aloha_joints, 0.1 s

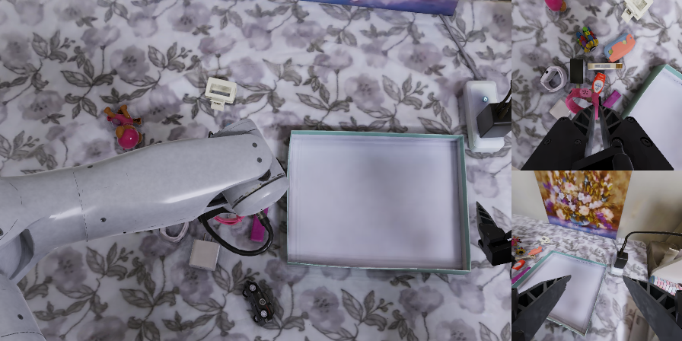R joints 13 26 -45 -132 65 15 -7, 360 -299 205, 80 22 -56, 28 -96 2, 78. L joints 16 -57 9 -101 -159 -15 77, 376 74 92, 11 8 -99, 55 -84 0, 5. Camera 97 40 1091, 32 1 -95, 3 -100 0
[0.272, -0.989, 0.154, -1.762, -2.782, -0.262, 1.352, 0.06, 0.230, 0.450, -0.780, -2.308, 1.142, 0.253, -0.119, 1.00]

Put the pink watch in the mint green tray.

[0.265, -1.072, 0.164, -1.714, -2.766, -0.172, 1.337, 0.00, 0.230, 0.450, -0.780, -2.308, 1.142, 0.253, -0.119, 1.00]
